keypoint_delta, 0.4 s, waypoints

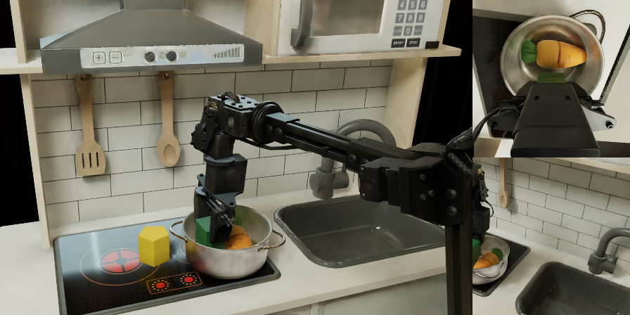R -21 339 578, -7 100 -4, 46 0 -89, 36. Camera 396, 1 39 92, 100 -3 0

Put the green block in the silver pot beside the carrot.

R499512499506501492497501509
